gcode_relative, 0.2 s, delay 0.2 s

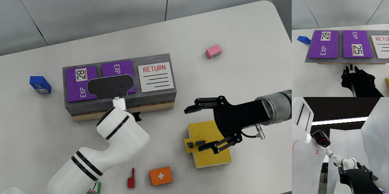R 277 -85 361, -9 96 28, 100 9 2, 62. L 413 43 54, 34 -2 -94, -7 -100 0, 30. Camera 164 37 900, 33 -7 -94, -22 -98 0

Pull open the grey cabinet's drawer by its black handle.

T2 G91 G1 X0.7 Y-1.2 Z-5.3 A0.0 B0.0 C0.0 S29.3
